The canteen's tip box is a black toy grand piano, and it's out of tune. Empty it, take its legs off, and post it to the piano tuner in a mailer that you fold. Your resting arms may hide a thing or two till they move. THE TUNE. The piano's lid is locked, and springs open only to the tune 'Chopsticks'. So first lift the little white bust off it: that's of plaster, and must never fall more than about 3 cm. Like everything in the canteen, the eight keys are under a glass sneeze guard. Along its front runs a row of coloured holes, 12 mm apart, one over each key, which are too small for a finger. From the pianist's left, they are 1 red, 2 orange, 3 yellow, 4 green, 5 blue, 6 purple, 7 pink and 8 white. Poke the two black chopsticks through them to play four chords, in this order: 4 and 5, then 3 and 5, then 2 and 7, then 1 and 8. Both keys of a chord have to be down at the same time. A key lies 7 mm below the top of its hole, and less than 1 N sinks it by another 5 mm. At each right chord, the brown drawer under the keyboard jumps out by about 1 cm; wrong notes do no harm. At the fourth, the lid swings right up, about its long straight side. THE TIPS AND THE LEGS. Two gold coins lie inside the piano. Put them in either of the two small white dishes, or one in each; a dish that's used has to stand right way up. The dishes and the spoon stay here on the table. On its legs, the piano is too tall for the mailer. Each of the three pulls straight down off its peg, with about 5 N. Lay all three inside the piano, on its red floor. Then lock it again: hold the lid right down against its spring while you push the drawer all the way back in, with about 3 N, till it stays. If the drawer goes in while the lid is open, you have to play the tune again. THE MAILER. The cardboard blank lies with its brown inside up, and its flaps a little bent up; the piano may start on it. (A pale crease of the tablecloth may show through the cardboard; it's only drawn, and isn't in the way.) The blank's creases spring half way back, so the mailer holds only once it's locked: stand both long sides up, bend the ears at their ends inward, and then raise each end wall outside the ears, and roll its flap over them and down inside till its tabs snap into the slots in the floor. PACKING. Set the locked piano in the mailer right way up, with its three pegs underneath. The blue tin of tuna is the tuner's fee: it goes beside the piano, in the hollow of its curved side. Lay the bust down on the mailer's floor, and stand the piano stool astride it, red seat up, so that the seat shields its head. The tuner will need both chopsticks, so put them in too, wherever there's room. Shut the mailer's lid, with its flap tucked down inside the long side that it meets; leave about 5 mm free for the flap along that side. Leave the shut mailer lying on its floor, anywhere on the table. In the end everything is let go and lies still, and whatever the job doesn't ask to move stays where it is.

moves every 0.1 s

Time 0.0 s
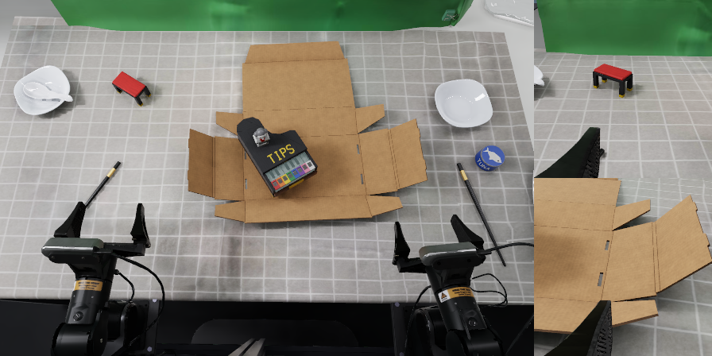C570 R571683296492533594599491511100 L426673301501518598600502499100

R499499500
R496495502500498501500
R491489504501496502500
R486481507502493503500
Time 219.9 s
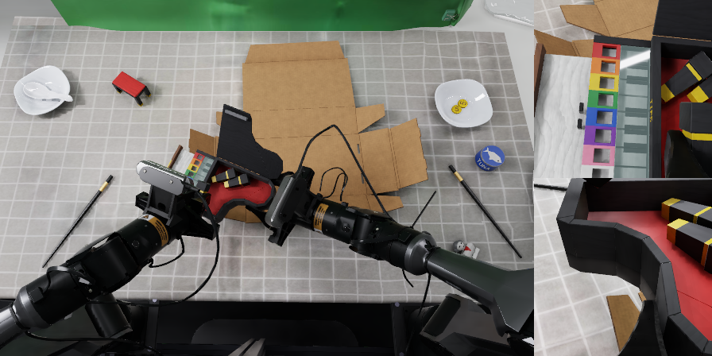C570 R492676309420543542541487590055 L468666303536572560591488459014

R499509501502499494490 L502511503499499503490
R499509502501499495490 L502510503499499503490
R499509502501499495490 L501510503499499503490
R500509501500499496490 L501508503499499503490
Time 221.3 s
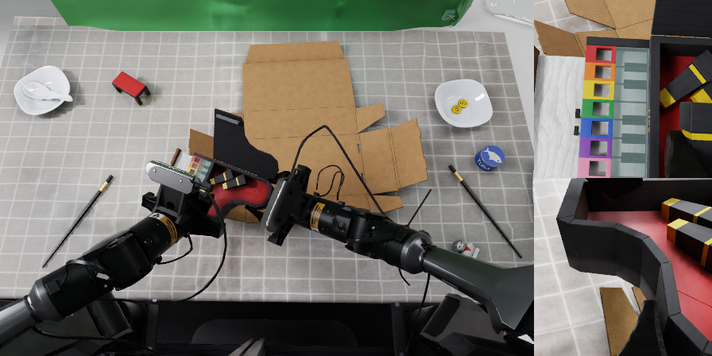C570 R491677309422545543537479590055 L469670304533574559592491461014

R501507500497501499490
R500506500
R500504500
R500502500
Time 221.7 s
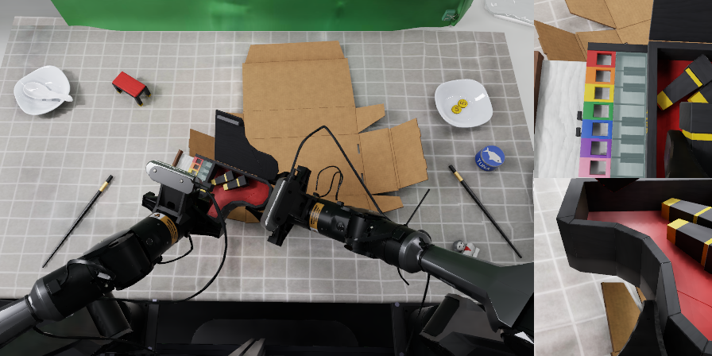C570 R491679309423547542537480591055 L469670304533574559592491461014

hold
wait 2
L503507500500501499490
L507512500
L507512500
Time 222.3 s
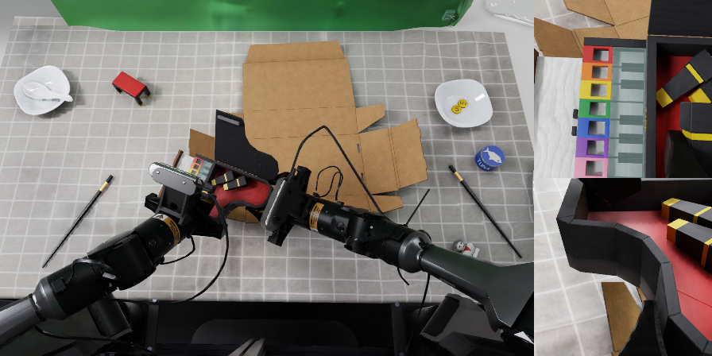C570 R491679309423547542538481591055 L470672304533574559591491460014

L506511501
L504511501
L503510501
L502509500
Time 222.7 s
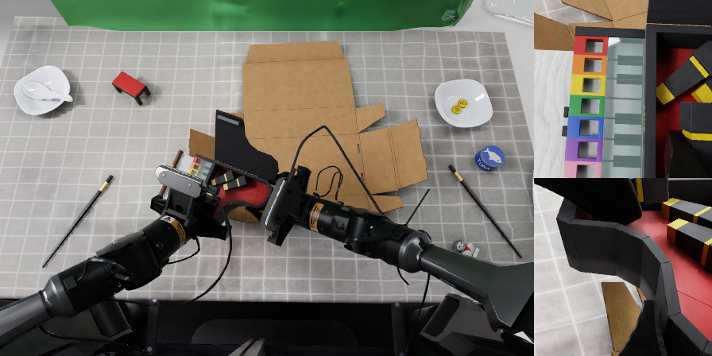C570 R491679309423547542538481591055 L471676305533574559591491460014

L502508500
L501506500
L501507500
L501508499
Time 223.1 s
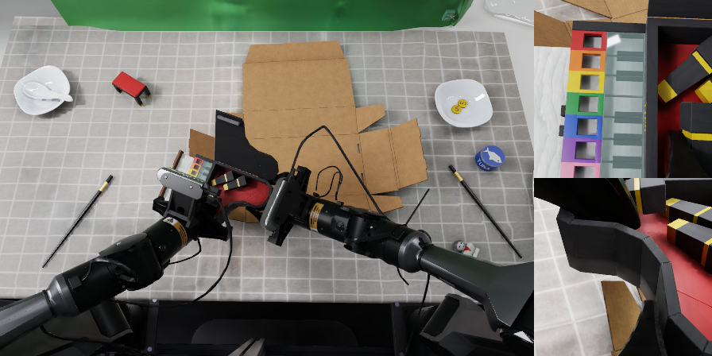C570 R491679309423548542538481591055 L471678305533573559591490460014

L501508499
R500498500 L501506499
R499497500 L500504499
R499497499 L499504498
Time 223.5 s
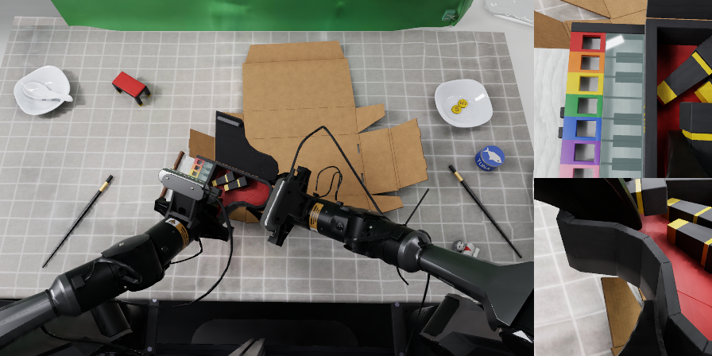C570 R492680309423548542537480591055 L472679305534573559591490460014

R499497499 L499503498
R499497500 L499503498
R499497500 L499504498
R499497500 L499504498
R499497500 L499504498
R499497500 L499504498
R499497499 L499504498
R499497499 L499503499
R499497500 L500502499
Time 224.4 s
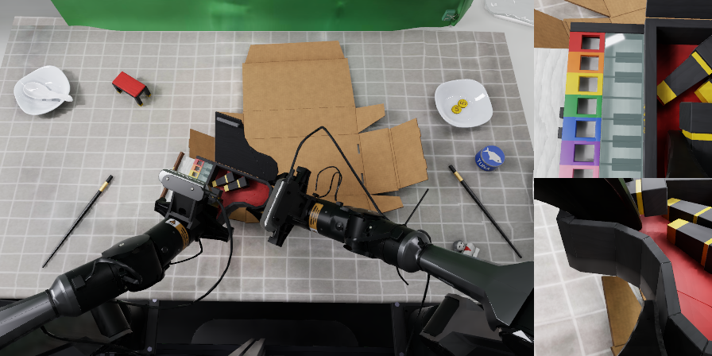C570 R492680309423549542537480591055 L472679305534573559591490460014

R499496500
R499496500
R499496499
R499496499
R499496500
R499496500
R499496500
R499496500
R499496500
R499496500 L498502498
R499496500 L497503496
R499496500 L498503496
R499495500 L498503497
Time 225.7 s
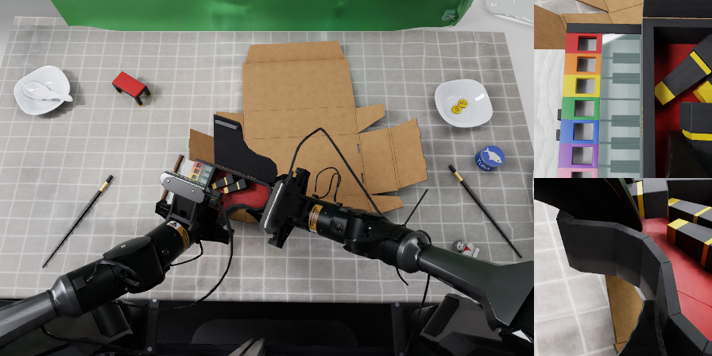C570 R492681309423549541535479591055 L472680304534574559591490460014

R499494501499501503490 L498502499500500501514
R499494502499501503490 L497501499500500500507
R499494502499501504490 L498501499
R499493502499501504490 L498501500
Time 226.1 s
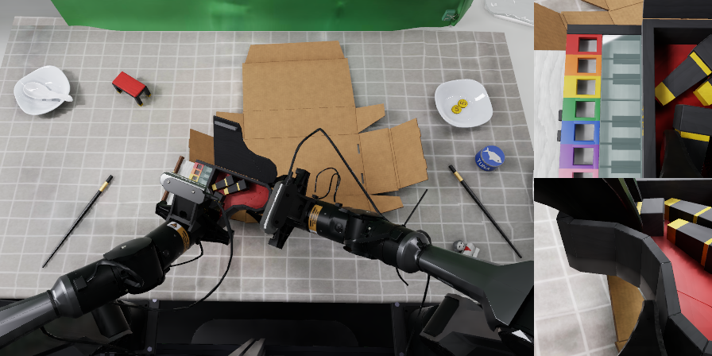C570 R492681308424550541535479591055 L472680304534574559591490460019

R499493502499501504490 L498501500
R499493502499501504490 L498501500
R499492502499501504490 L495492498
R499492503500502504490 L493482496
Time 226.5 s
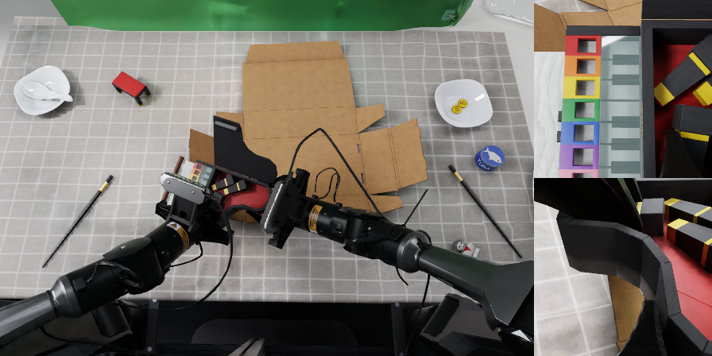C570 R492681308423550541535480591055 L472680303534574558591490460019

R499492503500501504490 L491474494
R500494503 L491468494
R501501495500496503490 L480475500499495502500
R502507487501491505490 L469483506498492503500
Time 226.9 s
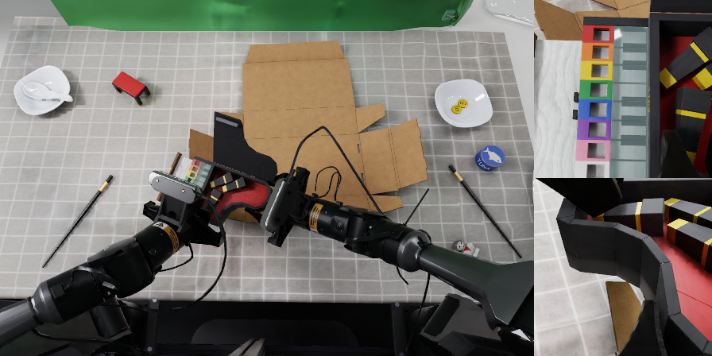C570 R491679309422547541536481591055 L468674301531576557592492461020

R503510483501489505490 L466490508497491504500
R505516479500489503490 L458501506494489507481
R507521474500488500490 L445513505492487512481
R508523471500487498490 L439518503491486515495
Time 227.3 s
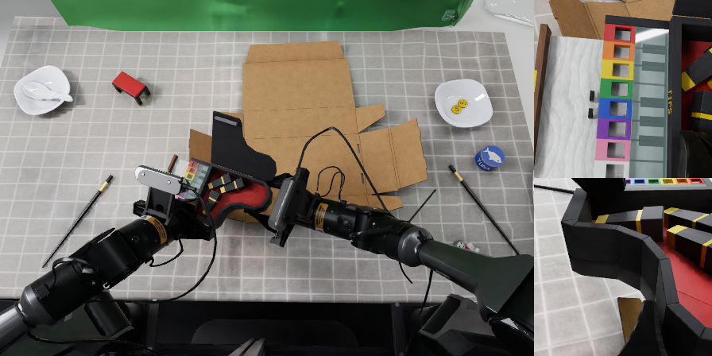C570 R490678307414538535533488594055 L464673302531579553593485467000

R511528469500487496490 L436524497488487516500
R514533466500487494490 L434530491485487517500
R509521477499490498490 L460521487488493508500
R508514483498493501490 L474519483487495501500
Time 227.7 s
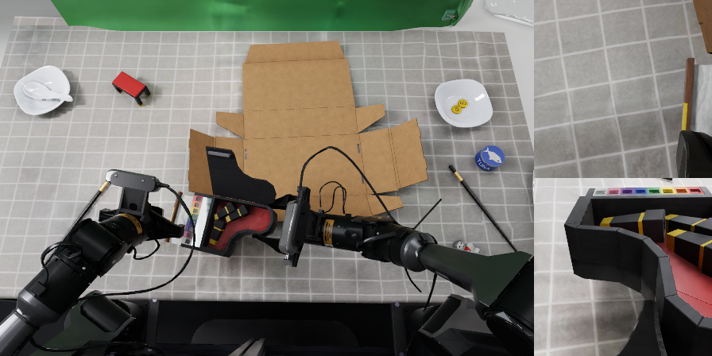C570 R493686298412541522518487597055 L444683299509591541598499481000

R508515482496493502490 L478521479486495499500
R508515483496494501490 L483517481487496499500
R510518481495494500490 L488519477486496496500
R511520479495494500490 L491521474485495494500
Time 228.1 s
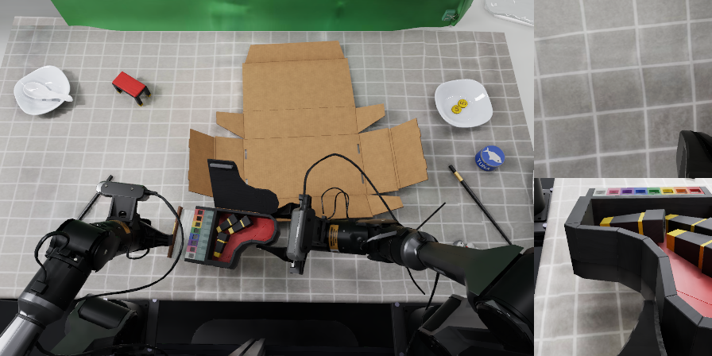C570 R494689294410540516513491599055 L439689293507596528599497486000

R510517482495495500490 L494517479488497495500
R510521482495495499490 L499517479489497493500
R510523483495495498490 L502518481490497492500
R510525483495495498490 L503519481490497492500
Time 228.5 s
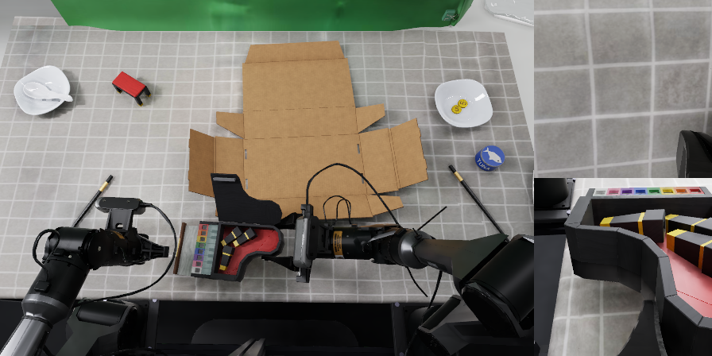C570 R496695289409540508507497600055 L437697284513598512599488492000

R508519486496497498490 L503512488494498494500
R506517490497498498490 L503511495497498497500
R505516493 L503511500
R505516494 L503512503
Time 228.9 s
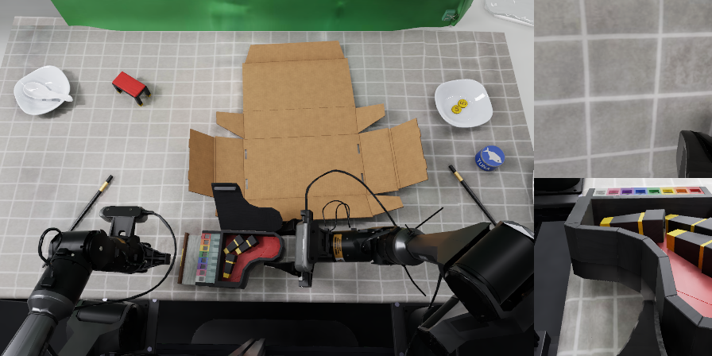C570 R497699287409542504504499600055 L437702281516599506599485494000

R505513495 L503507505503499499500
R505511496 L503505506503499498500
R505511496 L503505505503499498500
R505512495 L503506505
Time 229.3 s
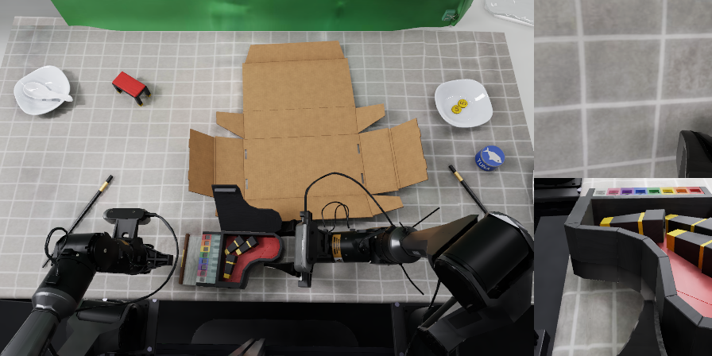C570 R496701287409541504504499600055 L438705281516598506599484494000

R506512495 L503506505
R506512495 L503506506
R506510495 L503504506
R506508494 L503501506
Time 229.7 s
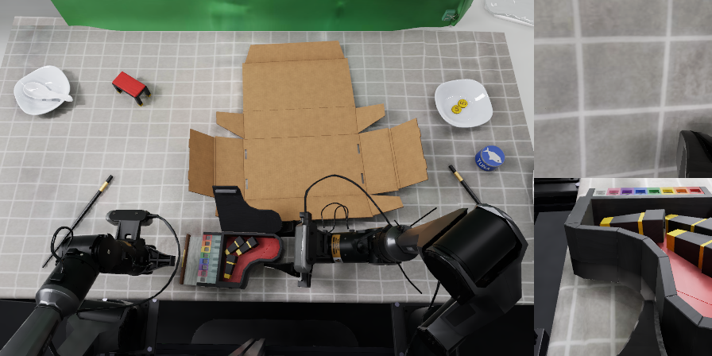C570 R496703287409541505505499600055 L438707281516598507599484494000

R506506494 L502499505
R506506494 L502498505
R506506494 L501498504
R506506494 L501498505
R506506494 L501498505
R506506494 L502498505
R506506494 L501498505
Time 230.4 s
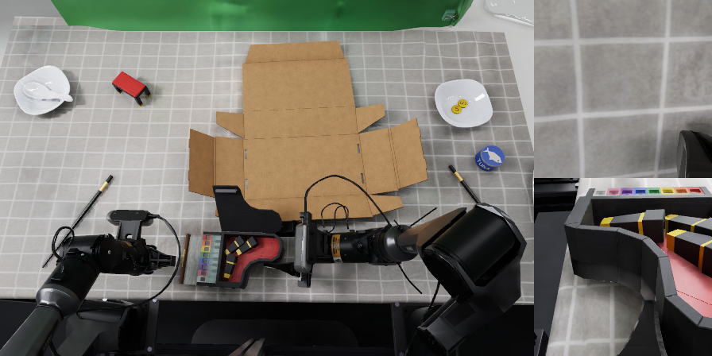C570 R497703287409541505505499600055 L438707281517598507599484494000

R506506494 L501498505
R505505495 L501498505
R504505496 L501498505
R503504497 L501498505
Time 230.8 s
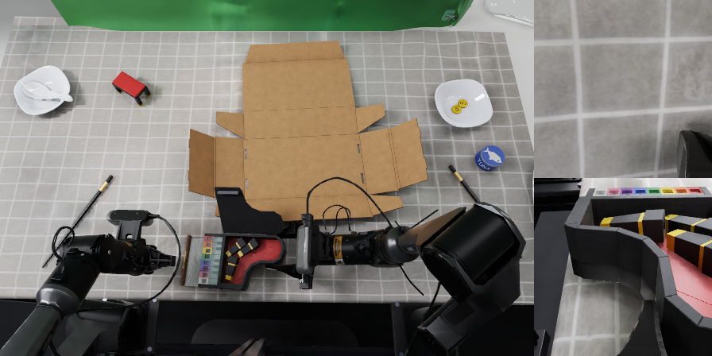C570 R497703286409541505505499600055 L438707281517598507599484494000

R502504498 L501498505
R502504498 L501498505
R502504498 L501498504
R502504498 L501498503
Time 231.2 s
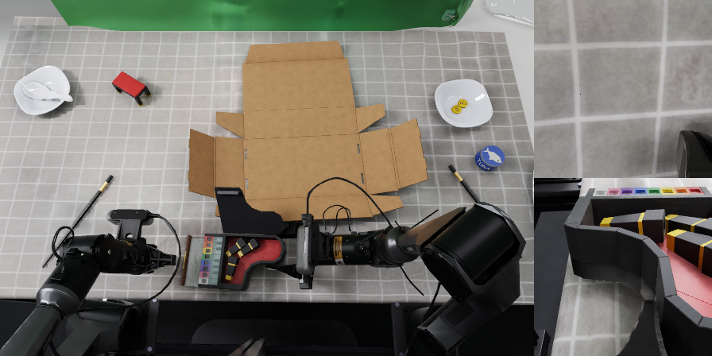C570 R497703286409541505505499600055 L439707281517598508598483494000

R502504498 L501498502
R502504498 L500498502
R502504498 L500498502
R502504498 L500498502
R502504498 L500498502
R502503498 L500498502
R502503499 L500498502
R501503499 L500498502
R502503498 L500498502
R502503499 L500498502
R501503499 L500499502
R502503499 L500499502
R502503499
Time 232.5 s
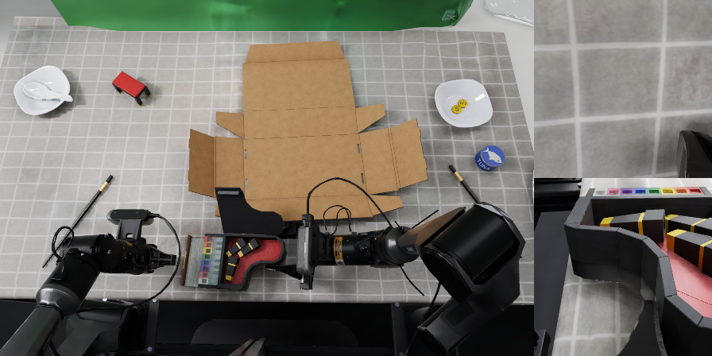C570 R497703286409540505505499600055 L439707281517598508598483494000

R502503499500500499508
R502502499
R501502498
R501502499
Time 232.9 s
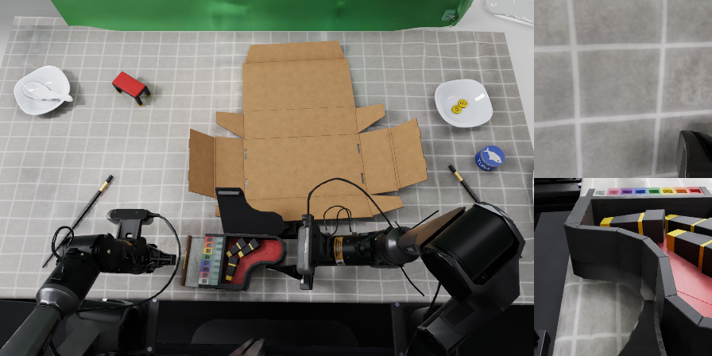C570 R497703286409540505505500600055 L439707281517598508598483494000

R501502499
R501502499
R501502499
R501505499
R501508499
R501511499
R501513499
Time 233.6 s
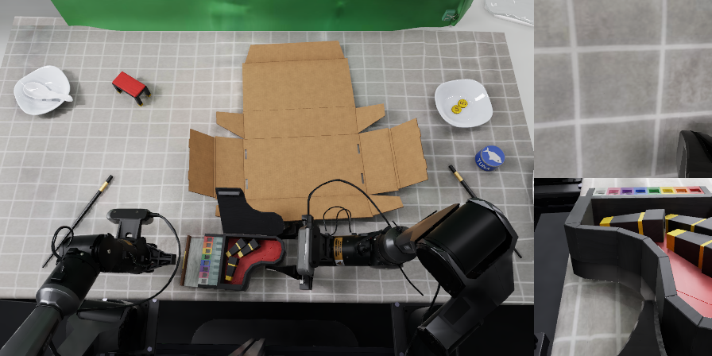C570 R497704286408539505505499600055 L439707282517598508598483494000

R502511499
R503513499500500497500
R503515499500500496500
R503513499499500496500
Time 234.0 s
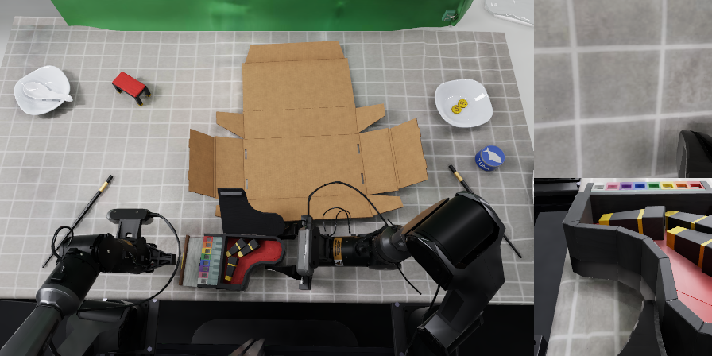C570 R497706286408538505505499600055 L439707282517598508598483494000

R503514498499500496500
R503515498499499496500
R503514498499499496500
R503511498499499496521
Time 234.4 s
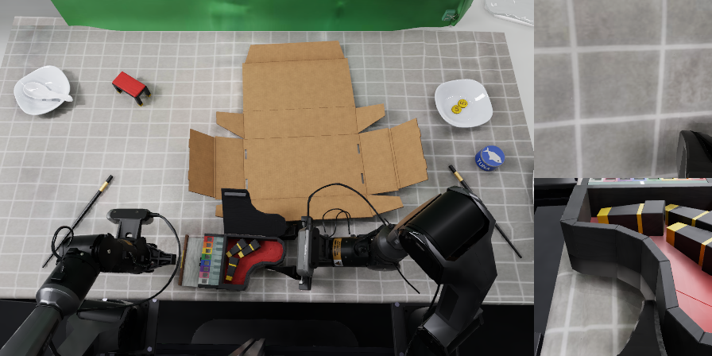C570 R497708286408538506505499600060 L439707282517598508598483494000

R503509498499500496521
R502508499499500497511
R502507499500499497500
R502507498500499497500
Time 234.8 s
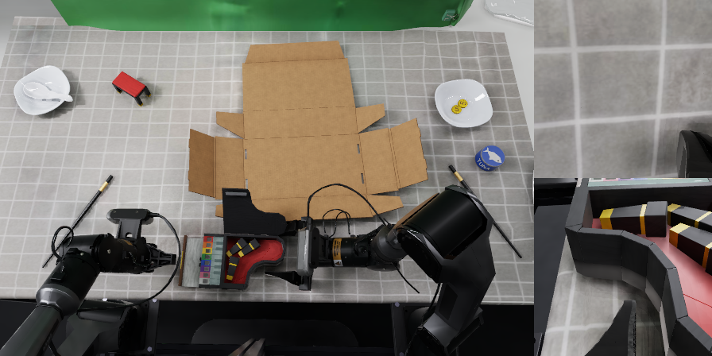C570 R497708286408538505506499600075 L439707282517598508598483494000

R502508498499499496500
R503508499499499496500
R503508498499499496500
R502508499500499496500
R503508499500499496500
R503508498500499496500
R502508499500499496500
R503508499500499496500
R503508499499500496500
R503508499499500496500
R502508499499499496500
R503508498500499496500
R503508499500499496500
R502508498500499496500
R503508499499500496500
R503508499499500496500
R503508498500499496500
R502508498500499496500
R502508498500499496500
R503508498499499496500
R503508499499500496500
R503508499500499496500
R502508499500499496500
R502508498500499496500
R503508499499500496500
R503508499499500496500
R503508498499499496500
R503508498500499496500
R502508498500499496500
R503508499500499496500
R503508499499499496500
R502508498499499496500
R503508499500500496500
R503508499500499496500
R503508498500499496500
R502508498499499496500
R503508499499500496500
R503508499500500496500
R503508498500499496500
R503508498500499496500
R503508498499499496500
R503508498499499496500
R502508498499499496500
R502508498500499496500
R503508498500499496500
R503508498500499496500
R503508499500499496500
R502508498499499496500
R502508498499499496500
R503508498500499496500
R503508498500499496500
R503508498500499496500
R502508498499499496500
R502508498499499496500
R503508498500499496500
R503508498500499496500
R502508498500499496500
R502508498499499496500
R503508498499499496500
R503508499500500496500
R503508498500499496500
R503508498500499496500
R503508498499499496500
R502508498499499496500
R502508498499499496500
R503508498500499496500
R503508498500499496500
R502508498500499496500
R503508498499499496500
R503508498499499496500
R503508499500499496500
R502508498500499496500
R502508498500499496500
R503508498499499496500
R503508499499499496500
R503508499500499496500
R503508498500499496500
R502508498500499496500
R503508498499499496500
R503508498499499496500
R516502498499499496500
R530496497500499496500
R528496496500499496500
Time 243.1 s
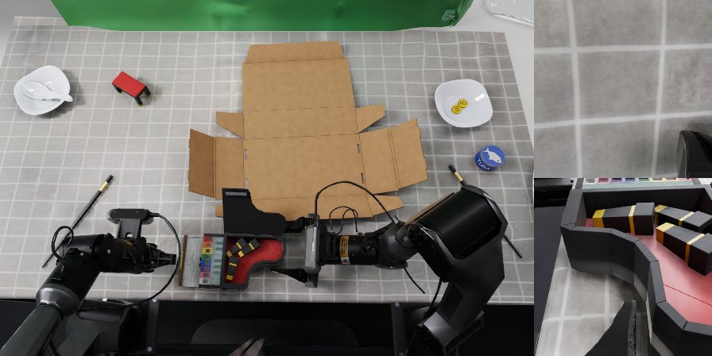C570 R501706287408537507507499600075 L439707282517598508598483494000

R530493498499499495500
R533490504499499495500
R528494504499499495500
R518496513499500494460
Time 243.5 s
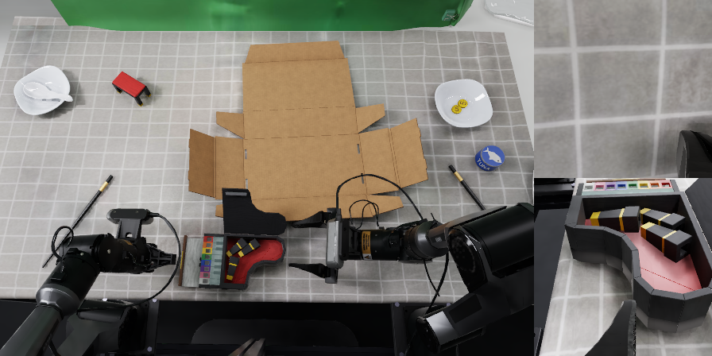C570 R510700289407537506507499600068 L439707282517598508598483494000

R510496525499501493460
R507493537499503492460
R505496529500502493460
R504496530501503493471
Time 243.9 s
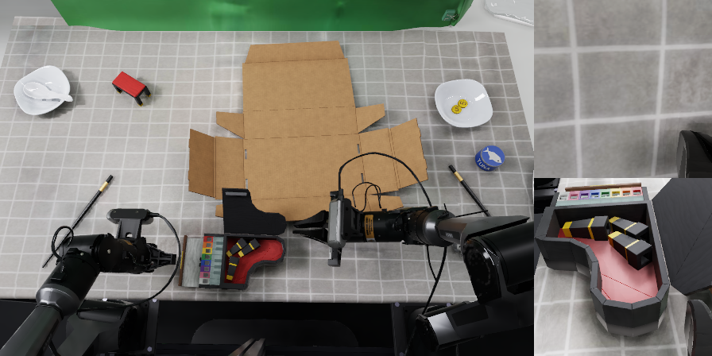C570 R511697297409540507508501600005 L439707282517598508598483494000

R503494535501504493490
R503491544502505493500
R504495533501504493500
R492498527501502494500
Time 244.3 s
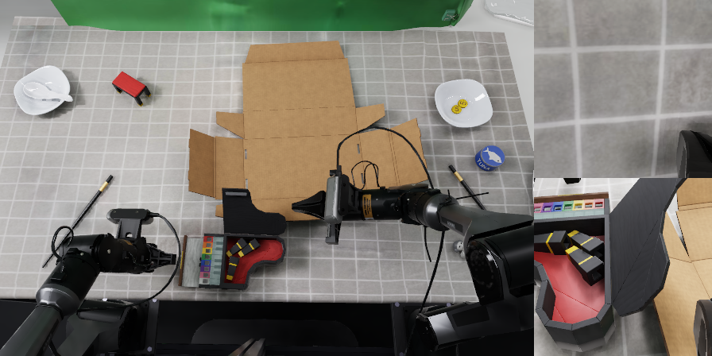C570 R510693307410542509510500599000 L439707282517598508598483494000

R480499525501501494500
R474500526502501494500
R469505520501501495500
R464508514500501496500
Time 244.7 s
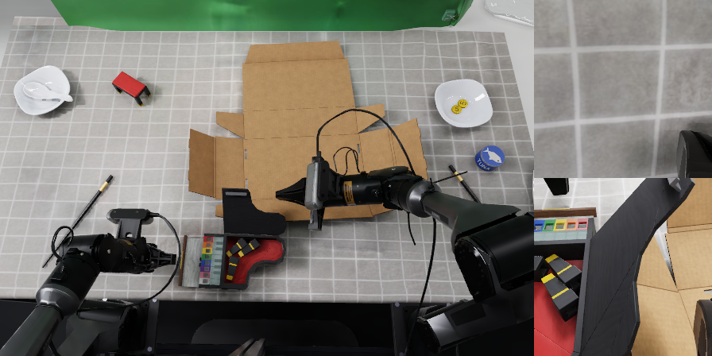C570 R502691312410544507508499600000 L439707282517598508598483494000

R463509511500500496500
R462509510501500496500
R461509510501500496500
R462509510501501496500
